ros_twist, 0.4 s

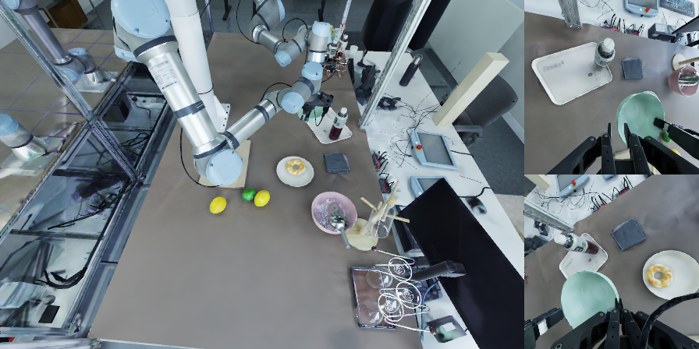R 583 -256 247, 11 27 -96, -34 -90 -29, 2. L 603 -125 273, 0 -29 -96, -1 -96 29, 28. Camera 411 -1134 1001, -3 57 -82, 100 6 1

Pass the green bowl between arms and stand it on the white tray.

right_twist: {linear: {x: -0.001, y: 0.019, z: 0.046}, angular: {x: 0.00, y: 0.00, z: 0.00}}
right_gripper: {position: 0.000}
left_twist: {linear: {x: -0.001, y: -0.002, z: 0.000}, angular: {x: 0.00, y: 0.00, z: 0.00}}
left_gripper: {position: 0.028}
